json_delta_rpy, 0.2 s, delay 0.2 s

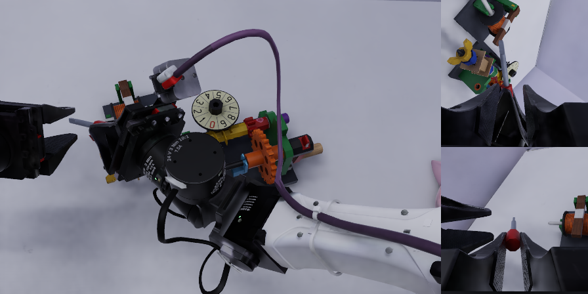R 301 132 198, 74 66 -8, 55 -68 -49, 15. L 295 184 211, 73 -20 -65, 66 -1 75, 29. Camera 3 12 706, 47 -5 -88, -1 -100 5

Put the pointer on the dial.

{"right": {"grip": 0.00}, "left": {"position": {"x": -0.3, "y": 0.1, "z": 0.2}}}
